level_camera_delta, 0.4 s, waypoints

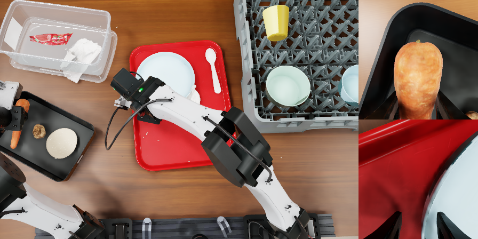R -62 867 315, 6 95 31, 23 -32 92, 33. L -465 854 276, 2 93 36, 99 2 -12, 33. Camera 891, 1 95 30, 100 -1 0

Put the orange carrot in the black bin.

R500500500500500499499 L506507498499501498467
